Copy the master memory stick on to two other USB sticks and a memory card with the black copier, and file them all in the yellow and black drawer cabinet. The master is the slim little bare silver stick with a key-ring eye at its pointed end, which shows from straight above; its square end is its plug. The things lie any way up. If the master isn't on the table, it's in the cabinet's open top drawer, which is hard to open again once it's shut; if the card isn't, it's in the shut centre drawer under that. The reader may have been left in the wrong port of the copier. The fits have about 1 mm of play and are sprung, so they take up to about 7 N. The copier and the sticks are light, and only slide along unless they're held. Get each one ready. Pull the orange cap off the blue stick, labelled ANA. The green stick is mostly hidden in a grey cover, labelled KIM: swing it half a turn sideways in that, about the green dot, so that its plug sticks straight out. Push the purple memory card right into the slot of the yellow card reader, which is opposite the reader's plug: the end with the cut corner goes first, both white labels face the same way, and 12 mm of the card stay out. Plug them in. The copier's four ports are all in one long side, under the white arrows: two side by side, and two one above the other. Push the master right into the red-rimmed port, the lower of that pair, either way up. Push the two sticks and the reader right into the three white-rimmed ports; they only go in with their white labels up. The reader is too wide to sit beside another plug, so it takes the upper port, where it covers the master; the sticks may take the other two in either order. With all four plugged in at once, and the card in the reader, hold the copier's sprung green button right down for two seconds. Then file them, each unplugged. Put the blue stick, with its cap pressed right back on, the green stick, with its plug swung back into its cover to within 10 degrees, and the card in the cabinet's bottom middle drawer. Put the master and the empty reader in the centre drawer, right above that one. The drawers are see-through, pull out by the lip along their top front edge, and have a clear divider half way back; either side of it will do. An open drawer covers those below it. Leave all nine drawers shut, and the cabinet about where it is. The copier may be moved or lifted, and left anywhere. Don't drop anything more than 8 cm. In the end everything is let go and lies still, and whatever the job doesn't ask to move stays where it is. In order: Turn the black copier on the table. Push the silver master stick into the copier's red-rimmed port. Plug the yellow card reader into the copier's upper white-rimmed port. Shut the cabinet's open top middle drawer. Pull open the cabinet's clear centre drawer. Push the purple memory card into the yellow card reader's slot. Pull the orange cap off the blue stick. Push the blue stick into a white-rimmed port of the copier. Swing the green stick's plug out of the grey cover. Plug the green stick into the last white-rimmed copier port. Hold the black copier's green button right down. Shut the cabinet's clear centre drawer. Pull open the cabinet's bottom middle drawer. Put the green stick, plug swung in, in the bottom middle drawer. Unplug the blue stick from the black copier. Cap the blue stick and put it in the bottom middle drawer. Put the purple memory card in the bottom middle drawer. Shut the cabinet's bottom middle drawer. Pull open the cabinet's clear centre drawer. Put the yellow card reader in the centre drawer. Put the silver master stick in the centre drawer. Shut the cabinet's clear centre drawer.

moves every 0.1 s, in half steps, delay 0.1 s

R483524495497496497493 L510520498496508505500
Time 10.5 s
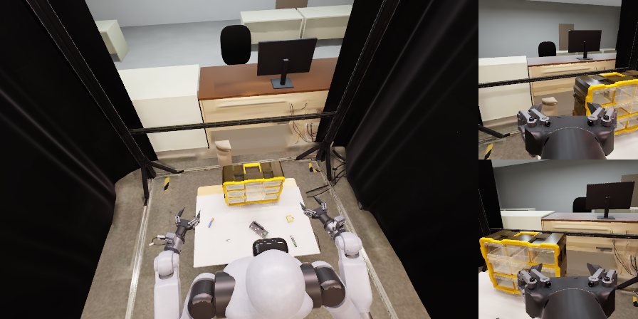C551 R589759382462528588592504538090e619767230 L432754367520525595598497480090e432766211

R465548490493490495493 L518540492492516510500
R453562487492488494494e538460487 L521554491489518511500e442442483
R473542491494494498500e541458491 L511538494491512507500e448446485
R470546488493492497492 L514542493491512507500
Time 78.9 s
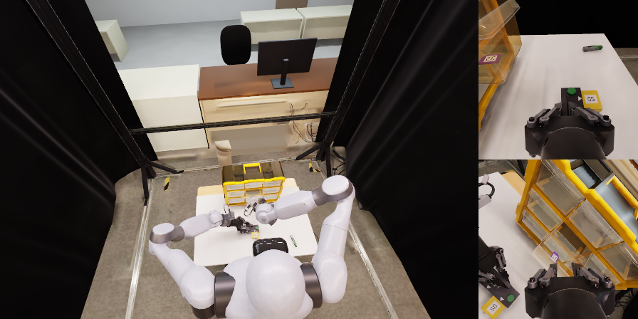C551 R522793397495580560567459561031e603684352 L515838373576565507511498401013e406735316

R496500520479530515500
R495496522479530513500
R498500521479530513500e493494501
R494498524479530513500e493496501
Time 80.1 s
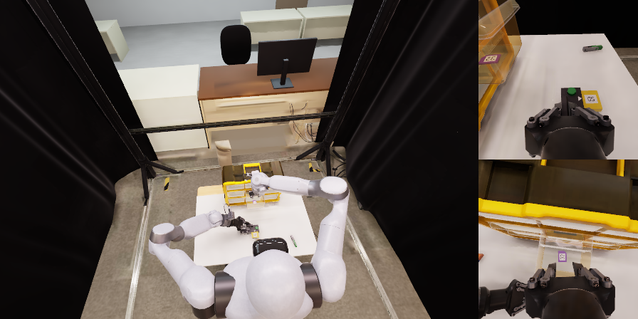C551 R520797403497598519597499523034e602693354 L515838373576565507511498401013e406735316

R500550500489500500500e492554510
R504532502492500499500e500548504
R499524502493502501500
R500522504496502500500
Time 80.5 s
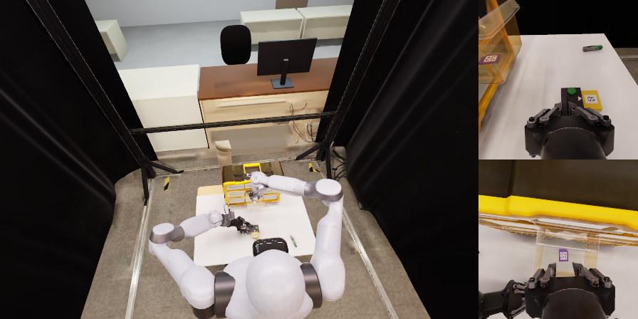C551 R520805404497599512598500522034e599702356 L515838373576565507511498401013e406735316

R500526500494500500500
R500524500e497536501
R502520501496502500500e502538501
R500518500496502500500
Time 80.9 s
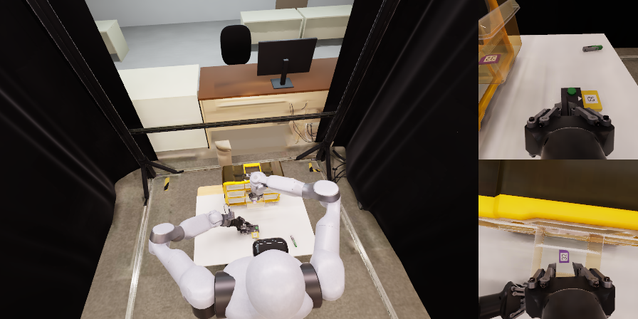C551 R520809403498600509597500522034e598705357 L515838373576565507511498401013e406735316

R503516503496500500500
R500518500
R502514501496502500500
R502508501e500522500
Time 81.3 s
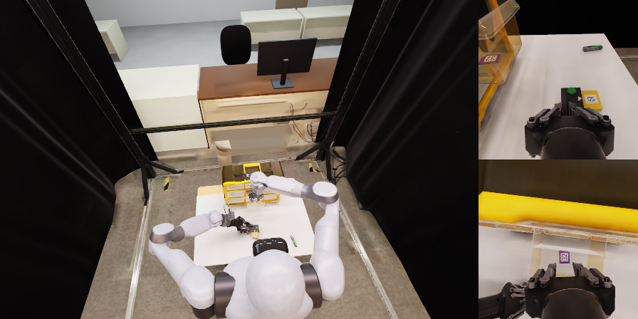C551 R520812403497600506598501522034e598709357 L515838373576565507511498401013e406735316

R501504503e503518499
hold
hold
hold
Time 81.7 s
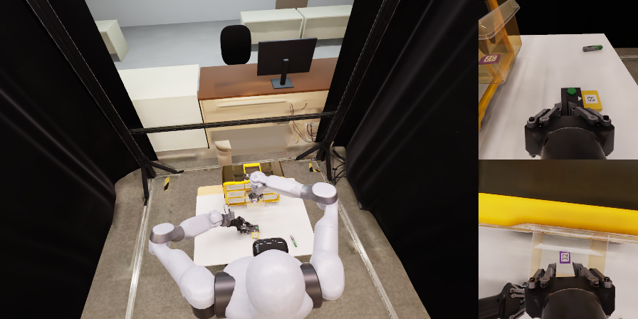C551 R520812403497600505598502521034e598711357 L515838373576565507511498401013e406735316

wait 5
R503510499
R503518499498498499500
R503520497496498498500
R503518499
R501516498496500498500e494524500
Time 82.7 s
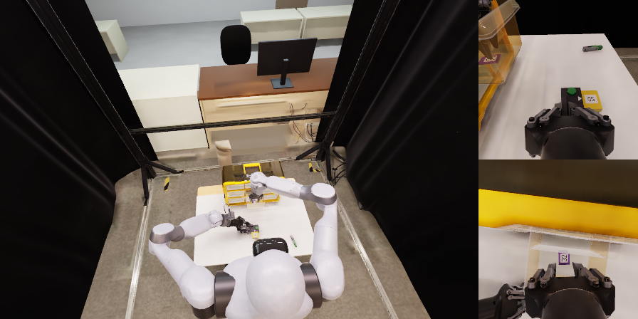C551 R520816403498600504597501522034e597713357 L515838373576565507511498401013e406735316

R501514498e496524500
R496510498
R498506499
R496504498
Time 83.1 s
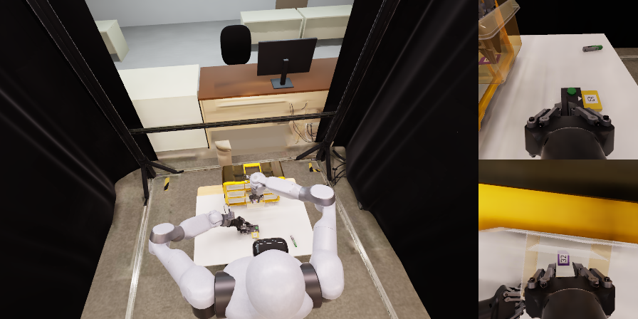C551 R521818403499600502597501522034e597716357 L515838373576565507511498401013e406735316

R498504499
R498506499
R499506497
R499506497
